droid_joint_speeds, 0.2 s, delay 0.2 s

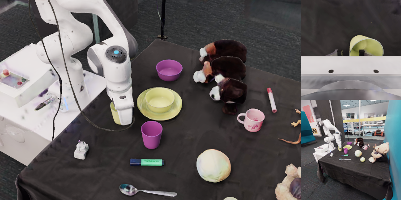R joints -14 -18 -8 -153 2 131 -23, 358 -135 86, -7 7 -100, -71 70 10, 37. Camera 904 -864 982, -37 64 -68, 87 50 0

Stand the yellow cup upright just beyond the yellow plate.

[0.00, 0.02, 0.00, -0.01, 0.01, 0.02, 0.00, 0.53]
